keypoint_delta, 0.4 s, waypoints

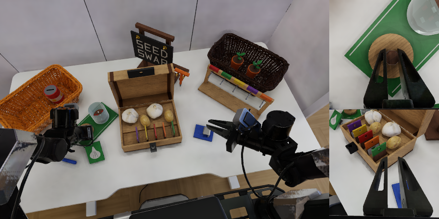R 143 574 248, -83 31 47, 50 0 87, 16. L -304 719 293, -6 82 56, 100 1 10, 17. Camera 757, 0 89 46, 100 0 0

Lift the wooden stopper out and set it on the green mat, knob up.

R500500500502500504497500496 L499500499549499508452500498
